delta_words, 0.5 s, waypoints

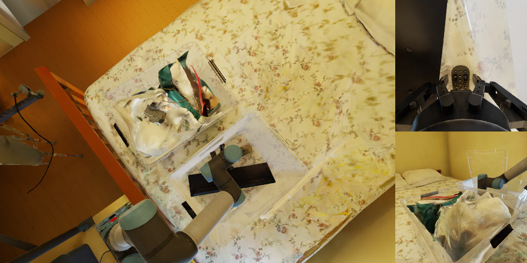R 148 1272 28, -2 100 -5, -35 4 94, 64. Camera 1301, 0 99 13, 100 0 0

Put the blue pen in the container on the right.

R left 9 up 197 away 12 tipnear 2 cw 7 tipleft 1 open 1
